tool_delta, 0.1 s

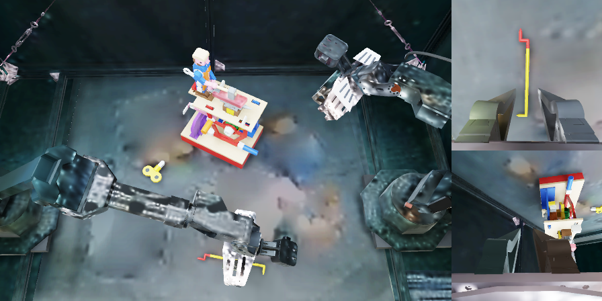R 209 730 508, -49 78 40, -62 1 -79, 17. L 31 911 198, 0 100 0, 17 0 99, 29. Camera 961, 1 89 45, 100 -1 0

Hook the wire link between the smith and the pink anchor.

R500500500500500500499 L500500514500500500499
